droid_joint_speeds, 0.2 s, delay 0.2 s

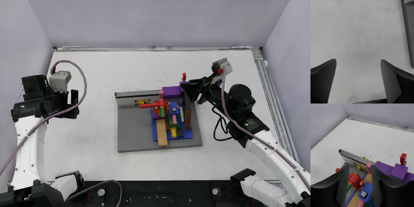R joints 26 56 44 10 -14 16, 302 -107 309, 77 63 -3, 60 -74 -29, 36. L joints 13 63 62 -52 14 18, 266 339 201, 63 -10 -77, -16 -99 0, 74. Camera -168 9 954, 52 0 -86, -1 -100 0

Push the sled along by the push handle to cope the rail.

[-0.42, 0.18, -0.21, 0.39, -0.60, 0.64, 0.58, 0.00, 0.00, 0.00, 0.00, 0.00, 0.00, 0.17]
